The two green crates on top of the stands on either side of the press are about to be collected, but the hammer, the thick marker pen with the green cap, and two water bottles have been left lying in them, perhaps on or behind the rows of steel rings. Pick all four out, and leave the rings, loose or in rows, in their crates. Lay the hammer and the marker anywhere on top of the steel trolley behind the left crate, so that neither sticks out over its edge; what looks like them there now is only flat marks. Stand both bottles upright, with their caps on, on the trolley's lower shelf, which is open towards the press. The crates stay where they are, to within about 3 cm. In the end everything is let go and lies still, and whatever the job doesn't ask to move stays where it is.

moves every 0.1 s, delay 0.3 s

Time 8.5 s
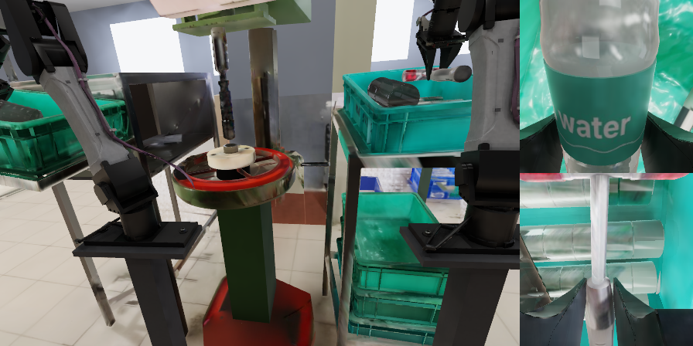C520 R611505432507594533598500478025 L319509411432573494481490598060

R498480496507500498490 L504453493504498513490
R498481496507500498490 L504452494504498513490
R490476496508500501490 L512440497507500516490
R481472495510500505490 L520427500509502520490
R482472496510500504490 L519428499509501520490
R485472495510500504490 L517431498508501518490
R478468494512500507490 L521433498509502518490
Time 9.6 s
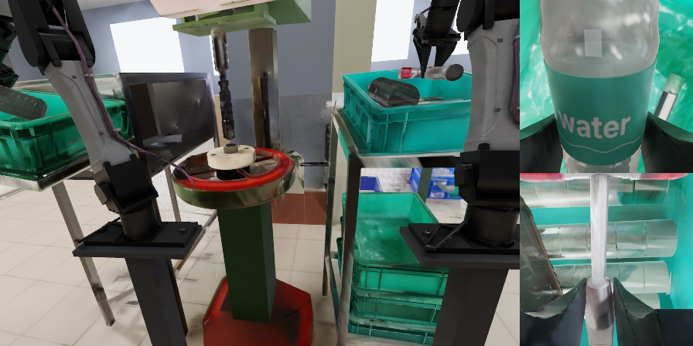C520 R606503432503593535597506477025 L324500413426567500485484598060

R471468496512499511490 L526443496509503516490
R462466497513499513490 L535446500509506515490
R452463497514498517490 L545442504510508516490
R460464496514499514490 L535441501510506516490
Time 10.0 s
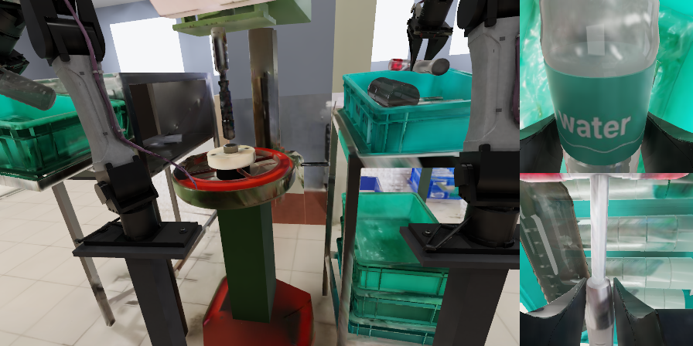C520 R598498432495591541596516478025 L331492416421561508492478597060

R459466495513499516490 L536440500511506516490
R457470496511499517490 L538445499511506516490
R450474497509498519490 L544448501511508516490
R459478495507498517490 L535451499511506515490
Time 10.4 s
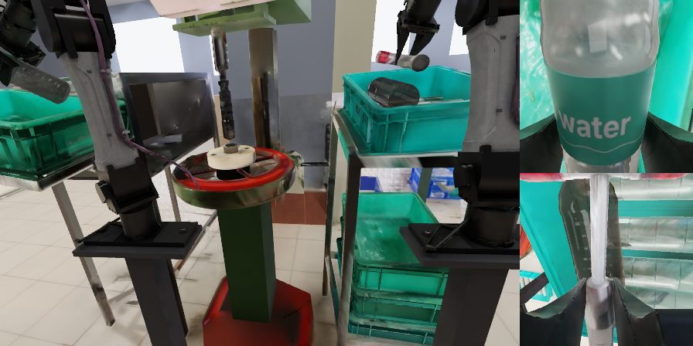C520 R587492433484586549594529480025 L342485419419556517502474597060

R459479494506498517490 L535451497511505515490
R457477495507499518490 L538453497512505515490
R450474496508498520490 L545455499512507516490
R459475491507498518490 L535456496512505514490
